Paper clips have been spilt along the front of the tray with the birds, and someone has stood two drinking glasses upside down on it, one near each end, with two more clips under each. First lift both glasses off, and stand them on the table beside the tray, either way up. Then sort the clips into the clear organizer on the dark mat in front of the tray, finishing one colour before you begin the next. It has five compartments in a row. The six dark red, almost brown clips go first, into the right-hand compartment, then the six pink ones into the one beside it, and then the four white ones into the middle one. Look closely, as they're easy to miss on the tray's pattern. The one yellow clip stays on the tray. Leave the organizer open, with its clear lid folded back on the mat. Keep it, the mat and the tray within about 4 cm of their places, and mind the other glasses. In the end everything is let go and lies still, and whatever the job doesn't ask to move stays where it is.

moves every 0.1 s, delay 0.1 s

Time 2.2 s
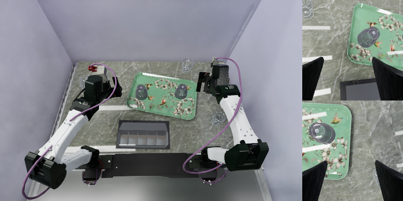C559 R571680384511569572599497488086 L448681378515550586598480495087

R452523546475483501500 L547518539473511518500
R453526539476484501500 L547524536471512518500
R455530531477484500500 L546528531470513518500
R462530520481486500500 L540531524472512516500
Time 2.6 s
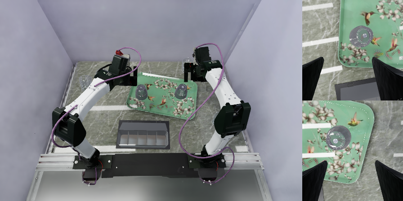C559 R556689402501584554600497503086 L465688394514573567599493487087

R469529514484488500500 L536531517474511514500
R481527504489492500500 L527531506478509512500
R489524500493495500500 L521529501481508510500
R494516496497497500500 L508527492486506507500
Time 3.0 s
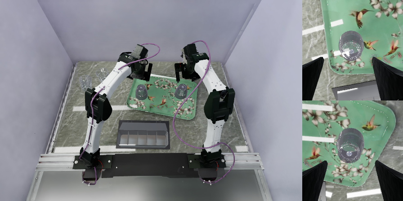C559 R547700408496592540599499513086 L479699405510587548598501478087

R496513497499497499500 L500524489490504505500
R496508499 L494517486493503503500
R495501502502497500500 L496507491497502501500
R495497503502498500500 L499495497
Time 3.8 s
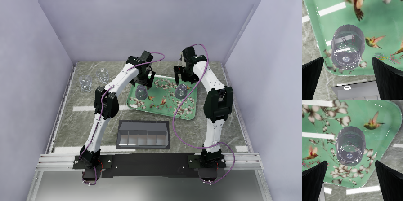C559 R547705407496593537599499514086 L480713402504594535596505474087

R497498501 L501480501504501497500
R499498501 L501480501504501497500
R500498502 L501481501504501498500
R500498501 L500486502503500498500
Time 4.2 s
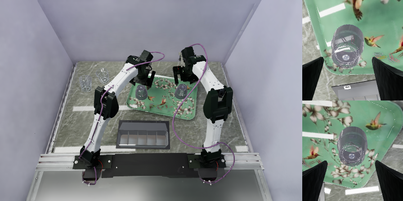C559 R546705407495593537599499515086 L480711402506593536596504473087

R501498501 L500494502
R501498501
R500498501 L500502502
R500498501 L500502502
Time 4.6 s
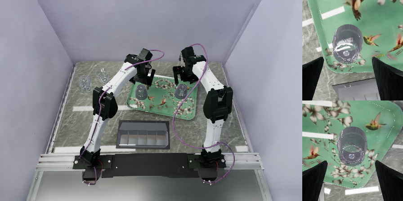C559 R546705407495593537599499515086 L480708402507592538596504473087

R501498501 L500502502
R501498501 L500503501
R500498501 L499504501
R500498501 L499505500
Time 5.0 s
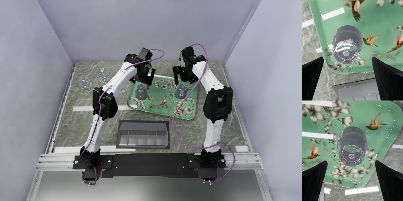C559 R546705407495593537599499515086 L481707403508592539596504473087

R501498501 L499505500
L499505500
L499505500
L499505500
L499505500
L499505500
L500505500
L500505499
R501505498 L498508497
R502511496 L496511496
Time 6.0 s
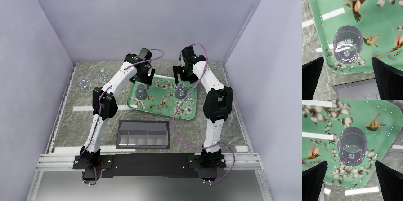C559 R546704407495592538599499515086 L480707403508592539596504473087

R502521496 L495521495
R502531494 L497521497
R501528496 L500513500504501498500
R501522500 L503501504507501497500
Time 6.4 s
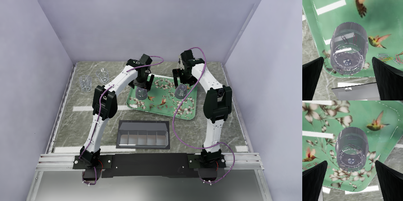C559 R546711406496593536599499515086 L478719400503595532596506473087

R500512502504500501500 L504490506508501496500
R500509501503500501500 L505484507508501496500
R501505499 L504481505507501496500
L502480502506501497500
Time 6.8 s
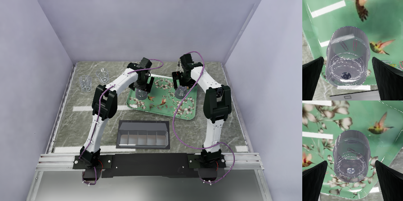C559 R546716407495593537599499515086 L479724401504594534596505473087

R501500498 L501481500504501497500
R501501496 L500480499504501498500
R501500496 L501480499504501498500
R501499497 L500480499504501498500
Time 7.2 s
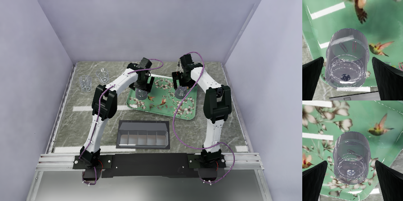C559 R546717407495592538599499515086 L479724401505594535596505473087

R501498499 L500481500504501498500
L501487500
L500496500
L500505499
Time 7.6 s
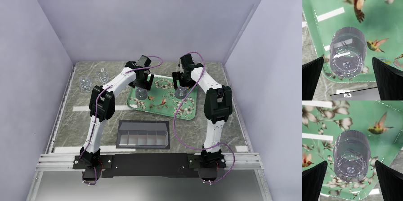C559 R546716406495592538599499515086 L479718402508592539596503473087

L499508498
L500507499
L500506499
L500505500
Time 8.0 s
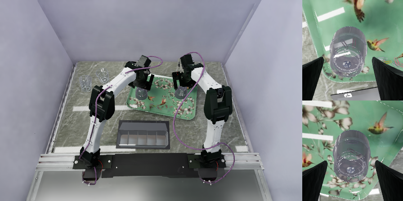C559 R546716406495592538599499516086 L479718401508592539596504473087

L500505500
L500505500
L501505500
L500504500
L500504500
L500504500
L500504500
L500504500
L500503500
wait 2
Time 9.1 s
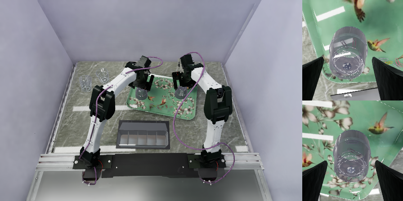C559 R546716406495592538599499516086 L479719401507592538596504473087

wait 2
R499501500500500500492 L501499500500500500492
R500501500500500499492 L501499500500499500492
R500501500500500499484 L501499500500499500484
R501500500500500500484 L501499500500500500484
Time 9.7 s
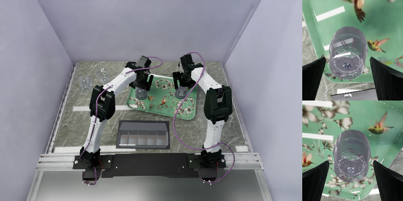C559 R546716406495592538599499516078 L479719401507592538596504473078

R501500500500500500484 L501499500500500500484
R501500500500500500484 L501498500500500500484
R500500500500500500484 L501498500500500500484
R500500500500500500484 L501498500500500500484
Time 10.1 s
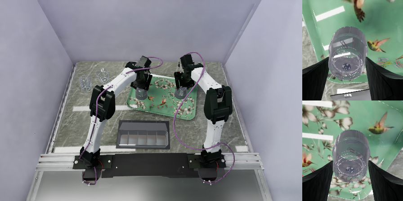C559 R546716406495592538599499516060 L479720401507592538596504472062

R500500500500500500492 L501498500500500500492
R500500500500500500492 L501498500500500500492
R500500500500500500492 L500498500500500500492
L500498500
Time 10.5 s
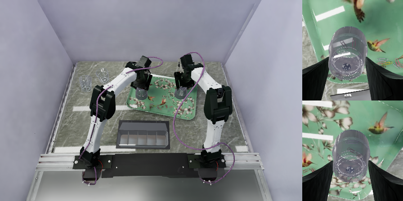C559 R546716406495592538599499516060 L479720401507592538596504472061

hold
hold
hold
hold
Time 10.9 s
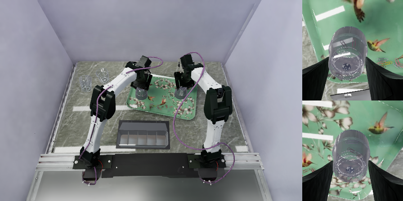C559 R546716406495592538599499516060 L479719401507592538596504472061

R500495500 L500495500
R500491500 L500491500
R500481500 L500482500
R501472500 L500476499
R505467500 L496476496
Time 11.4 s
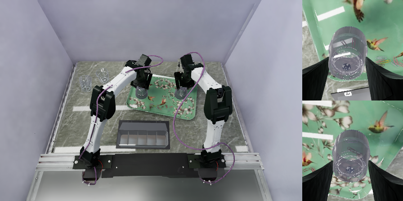C559 R546715405495593537599499516060 L479716402508592539596504472061

R508466501 L491479493
R517473497 L483487488
R525476494 L477487486
R538478492 L466487483
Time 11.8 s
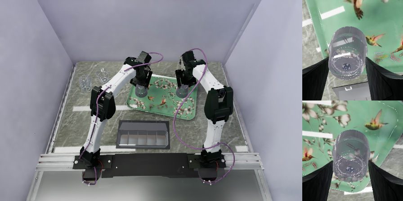C559 R548711405495593536599499516060 L479712401507592537596504472061

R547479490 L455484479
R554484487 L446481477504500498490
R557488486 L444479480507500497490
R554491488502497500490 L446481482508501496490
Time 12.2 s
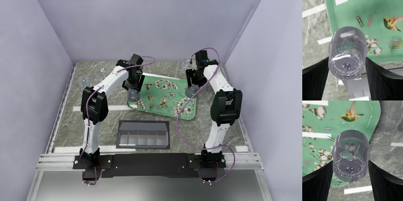C559 R565707403497593537599498513060 L465712392504595532596505474061

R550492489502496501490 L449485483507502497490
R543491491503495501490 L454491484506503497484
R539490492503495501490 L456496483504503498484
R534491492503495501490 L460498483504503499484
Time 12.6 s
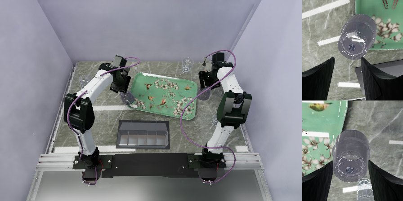C559 R582707399497593536599498512060 L448708386505593535597504476042

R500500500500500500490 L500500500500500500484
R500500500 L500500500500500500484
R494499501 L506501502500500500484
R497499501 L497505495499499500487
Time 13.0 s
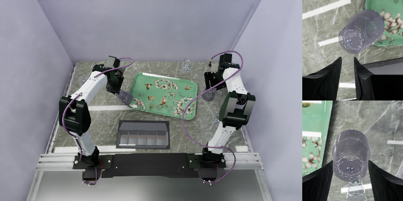C559 R588707398498593536599498512060 L444707385506593536597504475019

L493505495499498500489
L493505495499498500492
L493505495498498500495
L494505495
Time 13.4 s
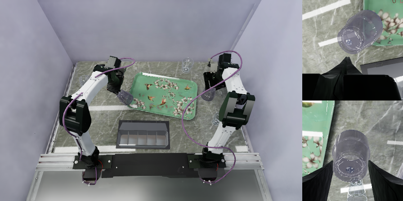C559 R588707398498593536599498513060 L445707385506593536597504475000

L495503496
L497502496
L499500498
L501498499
